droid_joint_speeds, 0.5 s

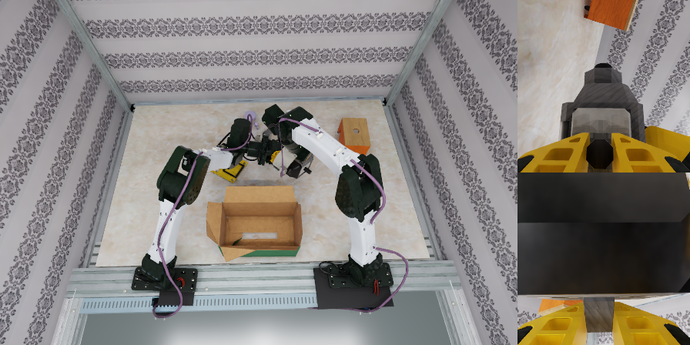R joints 33 118 108 -78 27 -102, 379 -144 154, 29 -35 -89, 71 70 -5, 15. L joints -27 132 84 25 62 -83, 404 -87 107, -6 -98 -20, 25 -21 95, 14. Camera -151 2 956, 49 0 -87, -2 -100 -1

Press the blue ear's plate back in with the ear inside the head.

[0.00, 0.01, 0.02, 0.05, -0.01, 0.01, 1.00, -0.03, 0.00, -0.01, 0.00, 0.03, -0.01, 1.00]
